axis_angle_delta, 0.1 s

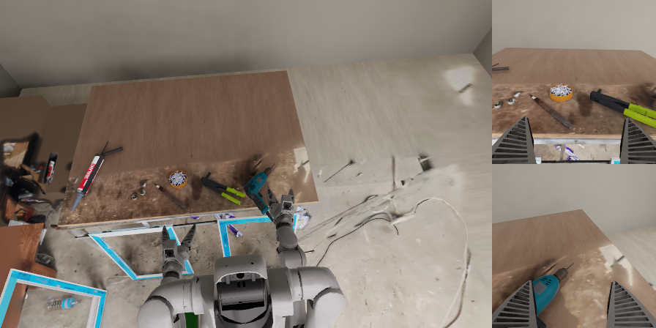R 474 -205 170, 90 -9 -43, -16 -98 -12, 99. L 335 252 189, 92 -2 -39, -2 -100 1, 119. Camera -148 -10 1418, 53 -4 -85, -10 -100 -2

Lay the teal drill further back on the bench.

right position: 4.4 3.2 -1.5; rotation: 0.72 0.29 -0.63 11.9; gripper: 10.0
left gripper: 11.9
